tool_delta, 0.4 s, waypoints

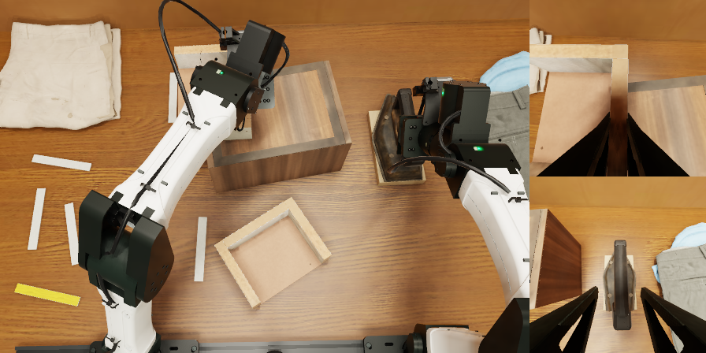R 275 740 371, -1 78 63, 100 -1 3, 59. L -43 722 443, -3 83 56, 100 0 6, 18. Camera 907, -1 94 35, 100 1 0

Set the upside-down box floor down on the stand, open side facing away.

R500500500500500500499 L515502484498503500482
